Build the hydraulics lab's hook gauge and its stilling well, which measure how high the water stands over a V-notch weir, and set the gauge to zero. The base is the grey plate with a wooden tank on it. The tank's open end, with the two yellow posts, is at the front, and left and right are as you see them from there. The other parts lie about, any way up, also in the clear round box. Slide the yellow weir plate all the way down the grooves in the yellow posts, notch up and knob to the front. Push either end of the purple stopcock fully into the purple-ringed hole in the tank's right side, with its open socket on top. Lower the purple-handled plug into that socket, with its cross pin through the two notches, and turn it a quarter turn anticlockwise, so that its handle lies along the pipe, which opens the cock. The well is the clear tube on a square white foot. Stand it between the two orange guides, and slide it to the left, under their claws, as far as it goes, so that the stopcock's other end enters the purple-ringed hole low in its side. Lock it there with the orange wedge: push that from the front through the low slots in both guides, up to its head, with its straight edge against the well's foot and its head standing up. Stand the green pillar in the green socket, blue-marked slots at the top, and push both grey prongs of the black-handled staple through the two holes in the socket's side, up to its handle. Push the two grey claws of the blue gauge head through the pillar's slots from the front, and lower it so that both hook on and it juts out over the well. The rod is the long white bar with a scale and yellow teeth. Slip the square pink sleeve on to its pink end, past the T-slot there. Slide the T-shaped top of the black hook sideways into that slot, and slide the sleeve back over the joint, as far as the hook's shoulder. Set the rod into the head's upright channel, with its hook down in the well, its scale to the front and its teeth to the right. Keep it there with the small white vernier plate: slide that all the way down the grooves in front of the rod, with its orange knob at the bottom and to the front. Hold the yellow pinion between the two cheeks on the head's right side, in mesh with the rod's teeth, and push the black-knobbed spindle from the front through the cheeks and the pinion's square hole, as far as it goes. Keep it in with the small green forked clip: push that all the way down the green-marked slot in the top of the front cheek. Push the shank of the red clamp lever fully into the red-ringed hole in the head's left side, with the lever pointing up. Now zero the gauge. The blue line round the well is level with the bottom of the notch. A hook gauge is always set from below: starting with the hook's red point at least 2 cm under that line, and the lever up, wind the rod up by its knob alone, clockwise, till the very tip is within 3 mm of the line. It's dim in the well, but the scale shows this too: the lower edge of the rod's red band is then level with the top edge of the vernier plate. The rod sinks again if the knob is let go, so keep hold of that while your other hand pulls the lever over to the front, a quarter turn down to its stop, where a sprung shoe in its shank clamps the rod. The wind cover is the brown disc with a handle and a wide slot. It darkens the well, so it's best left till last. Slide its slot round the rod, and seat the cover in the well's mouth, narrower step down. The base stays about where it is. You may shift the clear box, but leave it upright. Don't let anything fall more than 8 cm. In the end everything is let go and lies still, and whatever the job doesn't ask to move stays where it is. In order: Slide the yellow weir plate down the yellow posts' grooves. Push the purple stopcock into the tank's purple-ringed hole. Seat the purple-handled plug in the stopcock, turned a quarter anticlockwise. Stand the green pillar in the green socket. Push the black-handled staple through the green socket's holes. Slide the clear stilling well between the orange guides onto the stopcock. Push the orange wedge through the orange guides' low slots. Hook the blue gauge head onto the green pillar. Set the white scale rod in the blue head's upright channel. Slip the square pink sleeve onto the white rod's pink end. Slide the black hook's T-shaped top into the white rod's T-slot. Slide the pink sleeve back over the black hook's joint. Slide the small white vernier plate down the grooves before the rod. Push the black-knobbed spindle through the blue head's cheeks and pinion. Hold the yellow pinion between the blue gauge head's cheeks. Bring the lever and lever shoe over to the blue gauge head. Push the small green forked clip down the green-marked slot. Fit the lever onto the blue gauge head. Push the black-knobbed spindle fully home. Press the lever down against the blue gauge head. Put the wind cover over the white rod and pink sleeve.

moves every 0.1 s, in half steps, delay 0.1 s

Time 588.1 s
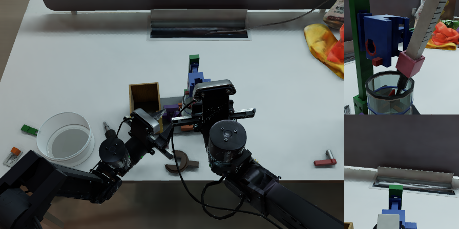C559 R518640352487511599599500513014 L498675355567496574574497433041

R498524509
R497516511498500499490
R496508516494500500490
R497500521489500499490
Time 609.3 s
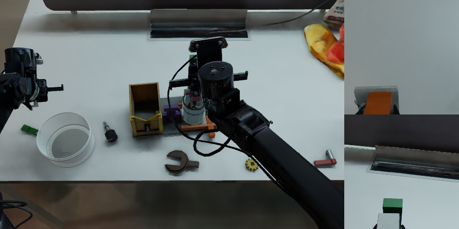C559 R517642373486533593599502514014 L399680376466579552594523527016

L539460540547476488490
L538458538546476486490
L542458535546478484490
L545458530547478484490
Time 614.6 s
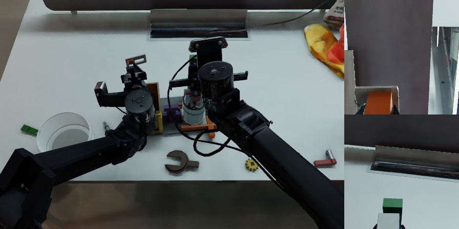C559 R517642373486533593599502514014 L474657382478502597495400501016

L547506474516504459490
L546506472514506459490
L545506472514506459490
L542508471514506457490
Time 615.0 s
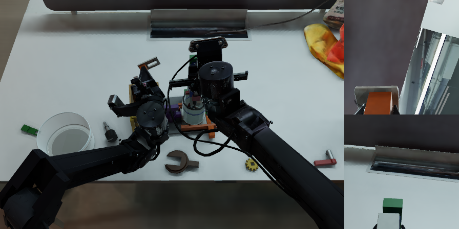C559 R517642373486533593599502514014 L483656377480497598469405491016

L542510471514506457490
L542508471514508457490
L542508471512508458490
L542510469512508458490
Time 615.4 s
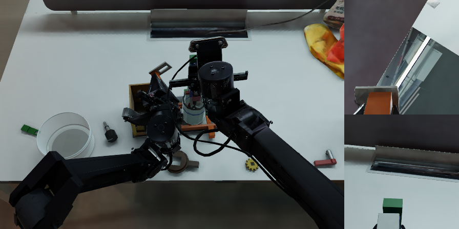C559 R517642373486533593599502514014 L491655372482493598445418484016

L540510469512508458490
L540508469512508458490
L538506472510508456490
L540508471510510456490
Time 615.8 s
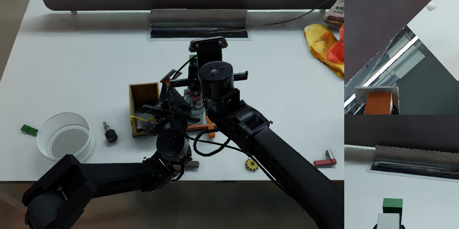C559 R517642373486533593599502514014 L498656366484490598425437481016

L538510472510510456490
L539512474510510456490
L539510474510510456490
L538510478508510457490
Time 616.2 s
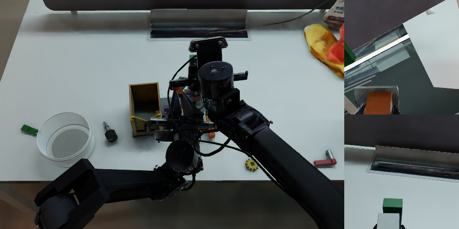C559 R517642373486533593599502514014 L505656360486488598410461482016

L538510480508510457490
L542510494508512457490
L542508504506512457490
L532504521503508472490
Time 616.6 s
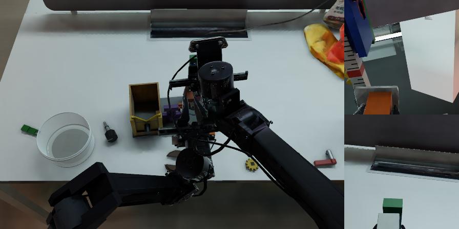C559 R517642373486533593599502514014 L511656358487487598402488486016

L524502529501506487490
L516506531
L513506528500506500490
L515508517
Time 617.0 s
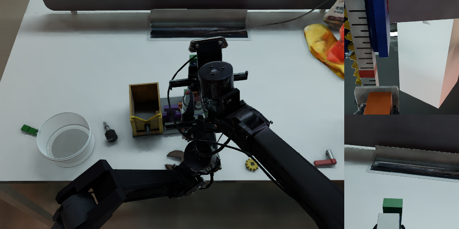C559 R517642373486533593599502514014 L514655362487487598401499487016

L514508515
L516506514500506502490
L515504517500506502490
L515506517499506504490
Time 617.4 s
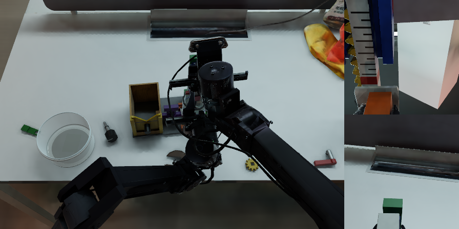C559 R517642373486533593599502514014 L515655365487487598401500487016

L513508517499504504490
L513508511499504504490
L512510505499506504490
L511508501501506504490
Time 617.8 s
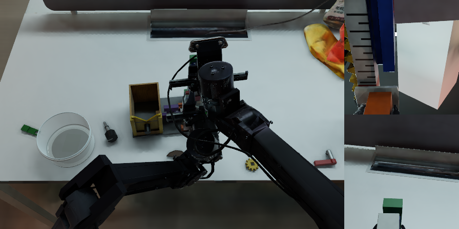C559 R517642373486533593599502514014 L515654367486487598401500486016

L511508501500506502490
L508508500
L510510499
L508508500
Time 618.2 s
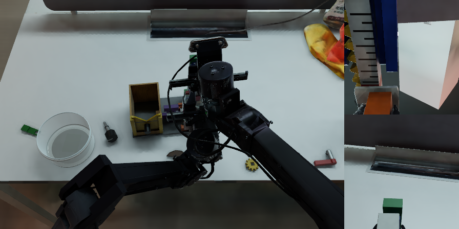C559 R517642373486533593599502514014 L515654367488487598401500488016

L504506501
hold
hold
hold
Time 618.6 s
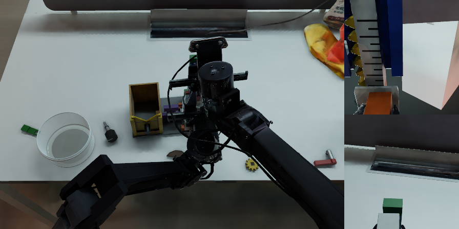C559 R517642373486533593599502514014 L516655367489487599401499489016

hold
L500502502500500502490
L503504503502500501490
L501504506
L500500506
L497498505
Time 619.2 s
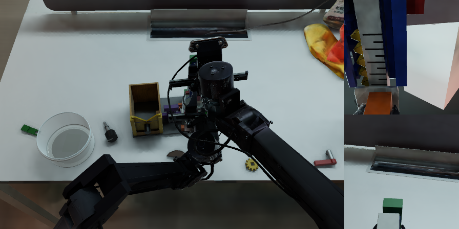C559 R517642373486533593599502514014 L517657368490487599401498489016

L497502503
L499504502
L498508500
L498508500
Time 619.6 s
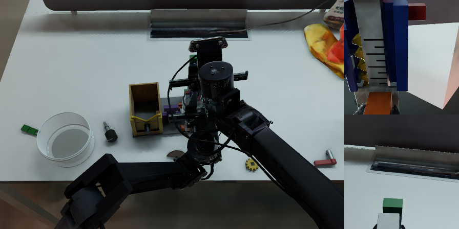C559 R517642373486533593599502514014 L517658368490486599401499490016

L498508500
L499510502
L497512503
L496508501
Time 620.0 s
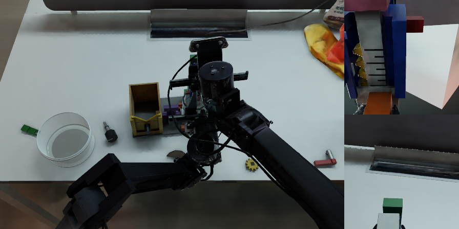C559 R517642373487533593599502514014 L517660368490486598401499489016

hold
L498496500
L498496500
L498496500
L498496500
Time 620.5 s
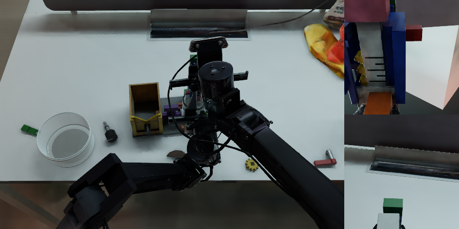C559 R517642373486533593599502514014 L517661368490486598401499489016

hold
hold
L500506500
L500516502
L500524502
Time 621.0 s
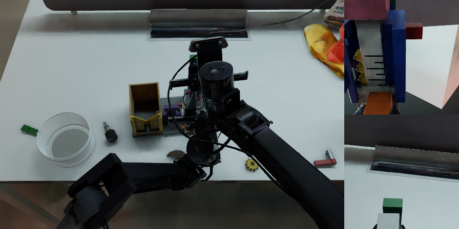C559 R517642373486533593599502514014 L517661368490486598401499489016

L500528502
L500526500
L500526500499500502490
L500526502
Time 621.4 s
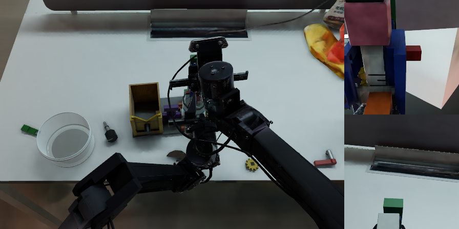C559 R517642373486533593599502514014 L517665368490485598401500489016

L500530502
L500532502497500505490
L500536502496500507490
L502538501494500508490
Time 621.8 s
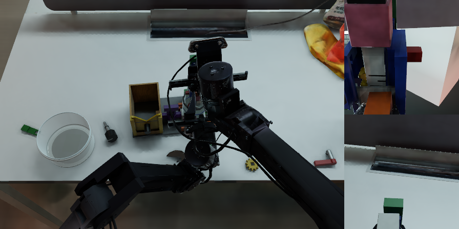C559 R517642373486534593599502514014 L516665368490483598401501490016

L502542501494500508490
L501546504492500508490
L501548504492500508490
L501552504490498509490
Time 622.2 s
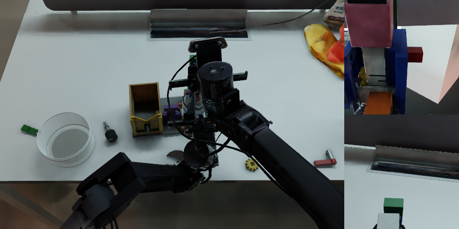C559 R517642373486534593599502514014 L516665368490481598400502490016

L503552503490498509490
L501550504488498509490
L501550504488498509490
L501552504488498509490
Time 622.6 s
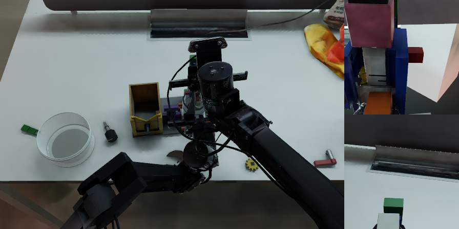C559 R517642373486534593599501514014 L516665368490480597401503490016

L503550503488498509490
L503550503488498509490
L501552504488498509490
L501550504488498509490
L501550504488498509490
L501552504488498511490
L501550504488498509490
L503550503486498510490
L501550504486498512490
L501550504488498509490
L500500500500500500490
hold
L500506502
L500508502
L502504501495500505490
L502502501490500509490
L502500501486498512490
L502498501484498510490
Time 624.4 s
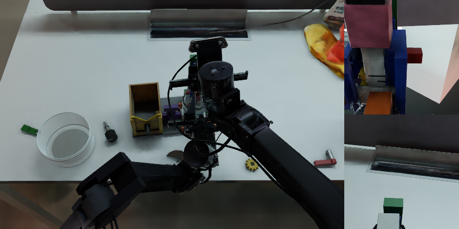C559 R517642373486533593599502514014 L517665368491482598400500490016

L498496500489496505490
L496496501494498501490
L498496500
L498496500
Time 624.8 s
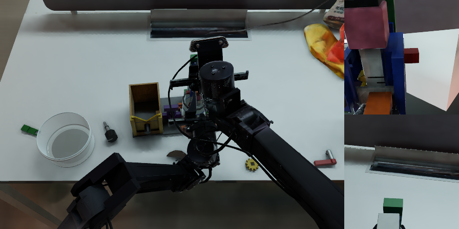C559 R517642373486533593599502514014 L517665369490487599401496490016

L498496500
L498496500
L500496500
hold
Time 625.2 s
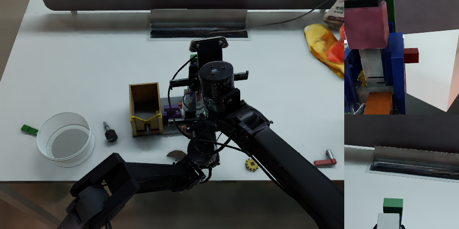C559 R517642373487533593599502514014 L517665368490488599401496490016

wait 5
L500500500
L500504500
L500508502
L500510502
L502514500
L502516500
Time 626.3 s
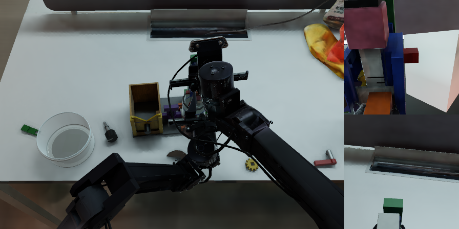C559 R517642373487533593599502514014 L517665368490488599401496489016

L500516502
L502516501
L502516501
L502516501
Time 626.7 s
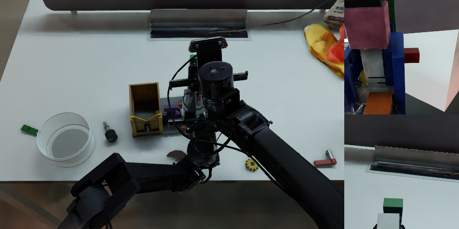C559 R517642373487533593599501514014 L517665368490487599401497489016

L502516501
L502516501
L500512500
L500508500
L500508500
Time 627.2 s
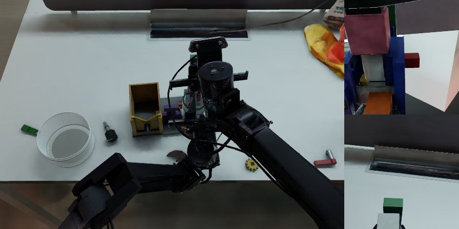C559 R517642373487533593599501514014 L517666368490487599401497489016

L500506500
L500506500
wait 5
L502500501500498500490
L503500503
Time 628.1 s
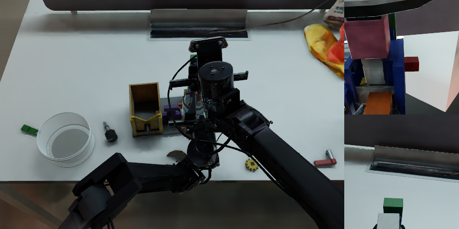C559 R517642373487533593599501514014 L517667368490487599401496490016

L501502504
L499504502
L499506502
L497508503
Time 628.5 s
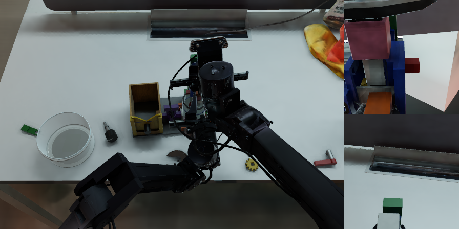C559 R517642373487533593599501514014 L517667369490487599401497489016

L498508500
L500508500
L500506502
L500506502
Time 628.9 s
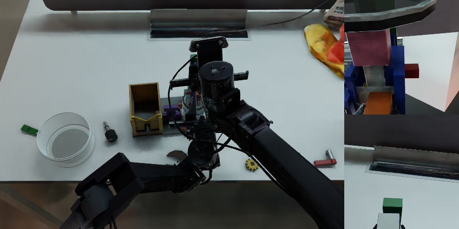C559 R517642373487533593599501514014 L517668369490487599401497489016

L499506502
L499506504
L499506502
L497506503
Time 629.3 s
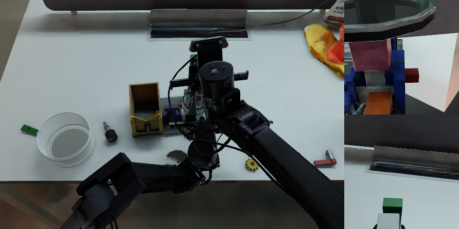C559 R517642373487533593599501514014 L517669369489487599401497489016

L497504503
hold
hold
hold
